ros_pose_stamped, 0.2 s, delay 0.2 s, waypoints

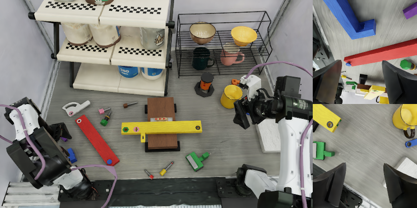R 211 -289 223, 55 39 -74, 57 -82 0, 66. L 156 385 99, -12 -10 -99, 99 10 -13, 70. Camera -193 21 953, 53 0 -85, -2 -100 -1
right_pose: {position: {x: 0.2107, y: -0.2891, z: 0.2233}, orientation: {x: -0.890, y: -0.280, z: -0.343, w: 0.109}}
right_gripper: {position: 0.0657}
left_pose: {position: {x: 0.1560, y: 0.3855, z: 0.0986}, orientation: {x: -0.666, y: -0.741, z: 0.080, w: 0.011}}
left_gripper: {position: 0.0705}

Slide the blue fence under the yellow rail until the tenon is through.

right_pose: {position: {x: 0.2106, y: -0.2890, z: 0.2233}, orientation: {x: -0.890, y: -0.280, z: -0.344, w: 0.105}}
right_gripper: {position: 0.0665}
left_pose: {position: {x: 0.1663, y: 0.3932, z: 0.1141}, orientation: {x: -0.812, y: -0.569, z: 0.131, w: 0.000}}
left_gripper: {position: 0.0699}
